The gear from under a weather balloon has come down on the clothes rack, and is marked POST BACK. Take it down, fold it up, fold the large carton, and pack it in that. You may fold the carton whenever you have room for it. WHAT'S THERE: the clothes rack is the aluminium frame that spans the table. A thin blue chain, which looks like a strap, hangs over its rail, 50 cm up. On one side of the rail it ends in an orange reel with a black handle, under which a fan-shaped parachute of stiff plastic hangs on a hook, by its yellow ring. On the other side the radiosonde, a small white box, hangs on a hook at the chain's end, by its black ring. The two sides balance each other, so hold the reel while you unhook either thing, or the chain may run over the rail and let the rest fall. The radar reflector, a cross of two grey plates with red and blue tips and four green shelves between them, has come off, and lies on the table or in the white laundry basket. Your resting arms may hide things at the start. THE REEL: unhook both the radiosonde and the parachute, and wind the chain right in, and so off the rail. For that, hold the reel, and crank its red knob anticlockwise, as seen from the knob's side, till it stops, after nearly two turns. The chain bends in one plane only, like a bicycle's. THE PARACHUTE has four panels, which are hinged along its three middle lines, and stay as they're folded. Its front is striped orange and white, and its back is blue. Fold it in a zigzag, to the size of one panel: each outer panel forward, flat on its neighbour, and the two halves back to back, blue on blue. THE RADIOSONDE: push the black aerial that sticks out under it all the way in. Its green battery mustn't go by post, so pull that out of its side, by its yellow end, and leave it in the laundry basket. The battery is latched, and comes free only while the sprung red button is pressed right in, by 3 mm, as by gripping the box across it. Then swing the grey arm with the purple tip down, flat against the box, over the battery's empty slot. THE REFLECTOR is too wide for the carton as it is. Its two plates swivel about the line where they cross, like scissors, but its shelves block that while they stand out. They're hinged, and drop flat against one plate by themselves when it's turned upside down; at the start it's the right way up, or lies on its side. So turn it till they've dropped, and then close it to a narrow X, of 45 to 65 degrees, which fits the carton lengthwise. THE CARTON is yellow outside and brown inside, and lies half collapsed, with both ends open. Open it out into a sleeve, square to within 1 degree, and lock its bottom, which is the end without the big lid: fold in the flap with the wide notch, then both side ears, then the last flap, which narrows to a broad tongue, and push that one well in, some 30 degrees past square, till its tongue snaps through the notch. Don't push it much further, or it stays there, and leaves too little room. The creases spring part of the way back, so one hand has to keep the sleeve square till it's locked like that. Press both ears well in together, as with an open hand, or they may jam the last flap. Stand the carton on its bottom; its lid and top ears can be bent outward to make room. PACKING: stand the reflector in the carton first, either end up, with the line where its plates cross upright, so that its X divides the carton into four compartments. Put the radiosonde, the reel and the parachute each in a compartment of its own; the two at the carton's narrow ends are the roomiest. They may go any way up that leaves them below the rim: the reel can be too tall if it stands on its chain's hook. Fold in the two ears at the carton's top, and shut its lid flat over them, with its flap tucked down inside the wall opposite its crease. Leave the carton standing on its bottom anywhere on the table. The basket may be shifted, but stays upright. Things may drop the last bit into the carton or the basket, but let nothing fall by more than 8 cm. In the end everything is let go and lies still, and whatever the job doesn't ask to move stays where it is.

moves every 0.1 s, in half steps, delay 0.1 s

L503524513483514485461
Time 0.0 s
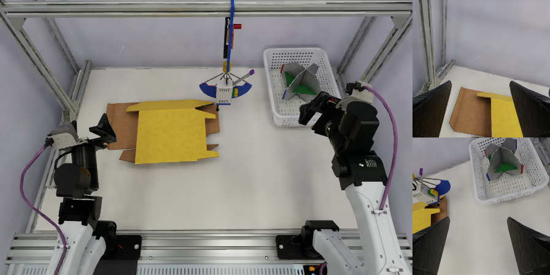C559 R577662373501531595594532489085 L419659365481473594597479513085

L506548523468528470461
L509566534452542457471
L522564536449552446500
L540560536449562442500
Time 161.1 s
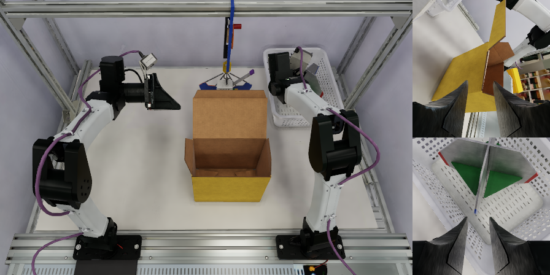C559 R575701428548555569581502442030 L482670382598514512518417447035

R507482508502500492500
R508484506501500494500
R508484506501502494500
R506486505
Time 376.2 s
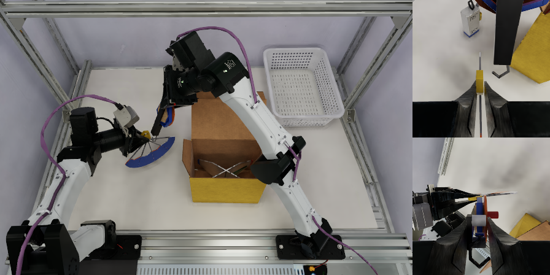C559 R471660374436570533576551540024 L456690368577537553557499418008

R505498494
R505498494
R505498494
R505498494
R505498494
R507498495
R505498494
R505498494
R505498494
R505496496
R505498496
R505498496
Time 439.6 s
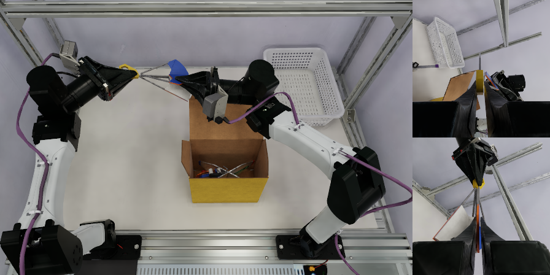C559 R481633373401485498513408536003 L456632381566498575526407474008

R498514495508500502498 L499508493
R498516495 L499512493
R498518495 L501514494
R498520495 L501516494
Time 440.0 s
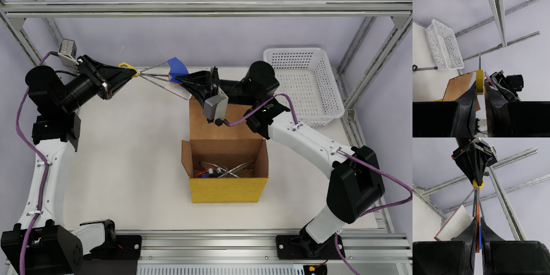C559 R481632373401484497514406532003 L456631380566496575526408472008

R500520496 L501516494
R500518496 L501516494
R498516495 L500514496
R498516495 L500514496
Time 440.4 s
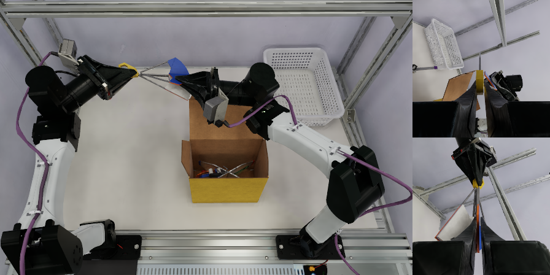C559 R481632373401483497515406531003 L456631380567496574526408472008

R498516495 L500514496
R500516496 L500514496
R498516495 L500514496
R500514496 L500514496
R500510496 L500508496
R500506496 L500504496
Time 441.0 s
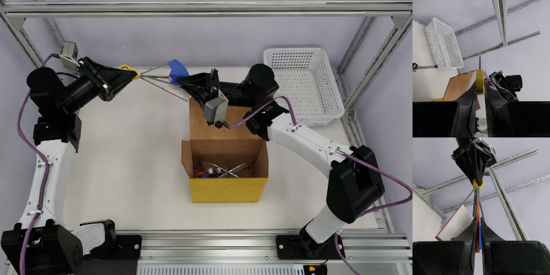C559 R481634373401484497515406531003 L456632380567497574525407473008

R500506496 L500502496
R500506496 L500502496
R500506496 L500502496
R500506496 L500502496
R500506496 L500502496
R500504496
hold
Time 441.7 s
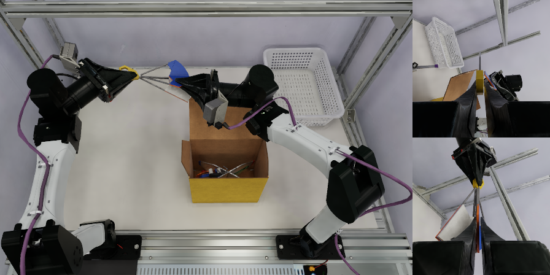C559 R481634372401484497514406531003 L456633380567497574525407473008

hold
hold
hold
R501502498498500499514
R500502500498500499509
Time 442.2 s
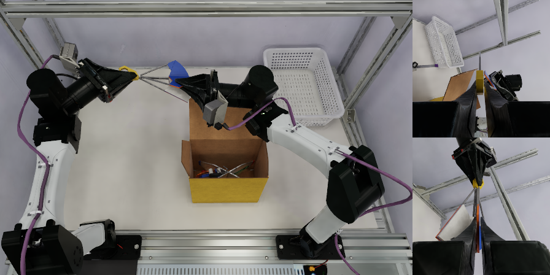C559 R480634372401484497514406530003 L455633380567497574525407473008

R507504499498500499507
R511508501 L499496502
R524512501 L498496504
R534516504 L498496504
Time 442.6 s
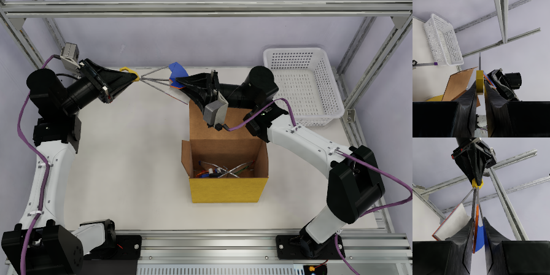C559 R481634372401483497515406529011 L456633379569497573525407473008

R543518504 L497496505
R545516505 L496496507
R540512501495498497500 L496496507499494497492
R533508497495496497500 L496496507499494497492
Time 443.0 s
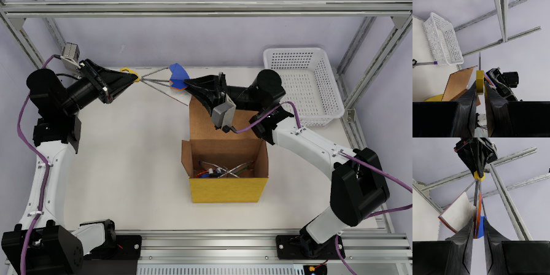C559 R486637373401484498515405528011 L456633379569498572525407473008

R527506496494496499500 L495496509499494497492
R524506497494496499500 L495496509501494498492
R524508497494496499500 L494498511501494498492
R524508497494496499500 L494498511501494498492
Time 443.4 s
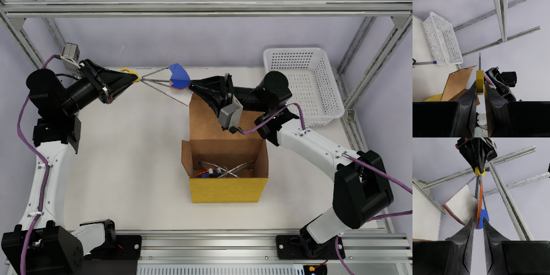C559 R490638373401484498515405528011 L456633378570497572525407473008

R525508499494496499500 L494498511501494498492
R519506498494496499500 L494498511501492498492
R513504497492496498500 L494498511501492498492
R509500496495498497500 L494498511501492498492
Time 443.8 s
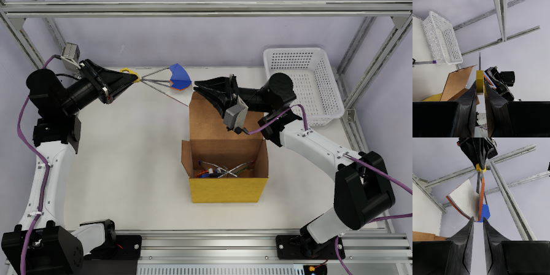C559 R492639373401484498515405529011 L456633378570497572524407473008

R506498497 L494498511501494498492
R506498497 L494498511501494498492
R505500498495498497500 L494498511500494500492
R504504500495498497500 L494500511500494500492
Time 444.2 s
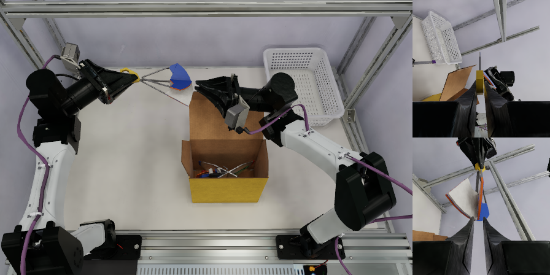C559 R493638373401483498515405528011 L457633378570497572524407473008

R504504500495498497500 L494500511500494500492
R504504500495498497500 L494500511500494500492
R504504500495498497500 L494500511500494500492
R504504500495498497500 L494500511500494500492
R504504500495498497500 L494500511500494500492
R503502499494498499500 L494500511500494500492
L497500510
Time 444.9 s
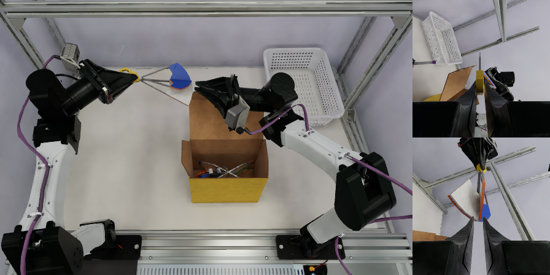C559 R493639373401484497514405529011 L456633378569497572524407473008

L498500508
L499500506
hold
hold
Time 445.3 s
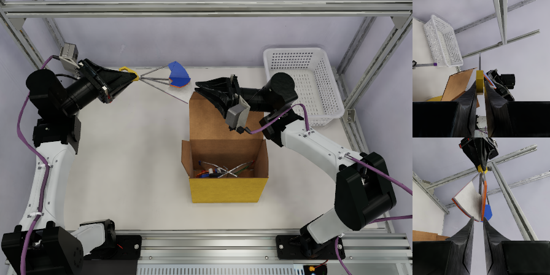C559 R493639373401484497514406531011 L456633379568497574525407473008

hold
hold
hold
R510492494474498498489 L505498494500504500492
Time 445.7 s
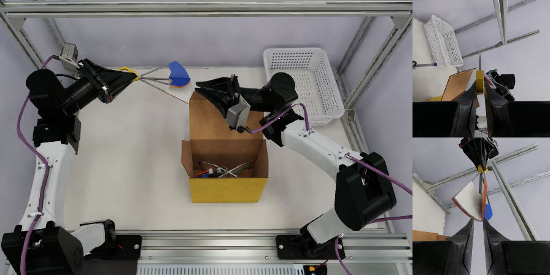C559 R493639373401484497514406532011 L456633379568497574525407474008

R522488489448494496489 L512494486501506498492
R530484482426492495495 L516492477501510498492
R532480478412490495500 L520490470499512497492
R527480478405488496500 L524488463499514497492
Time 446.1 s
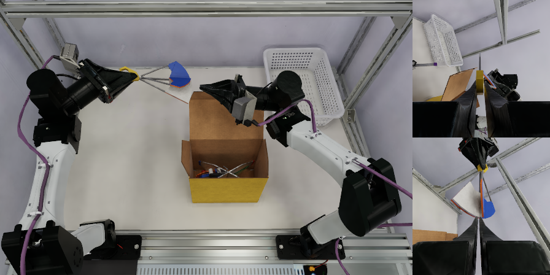C559 R497638371401485499512415551000 L456633379568497573524407474008

R524480481401486496500 L524486458499516497492
R521482482398486497500 L527484453499516497492
R520482479397486499500 L527486453499518497492
R515482476396486500500 L526486455497518496492
